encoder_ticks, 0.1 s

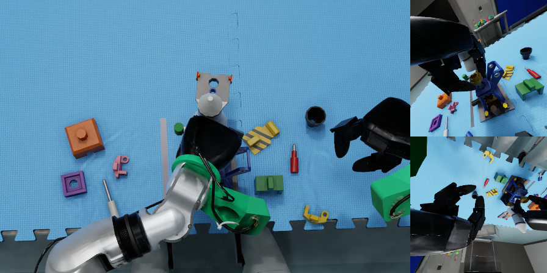R joints -28 -71 24 23 3 -41 26, 285 -210 190, -14 34 -93, 67 72 17, 20, tips -2 69 133, -2 96 131, -43 38 56. L joints -52 27 -64 -8 46 42 -33, 311 -5 125, 12 13 -98, -71 71 1, 29, tips 10 -68 133, 8 -102 134, -37 -38 67. Camera 79 29 1040, 29 -2 -96, -7 -100 0
1728,1244,2319,2310,2079,1587,2341,20,-2,69,133,-2,96,131,-43,38,56,1452,2356,1317,1961,2574,2521,1674,29,10,-68,133,8,-102,134,-37,-38,67

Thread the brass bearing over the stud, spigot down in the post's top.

1728,1244,2319,2310,2079,1587,2341,27,-2,70,133,-2,96,131,-43,38,56,1449,2361,1320,1947,2577,2526,1666,0,10,-68,133,8,-102,134,-37,-38,67
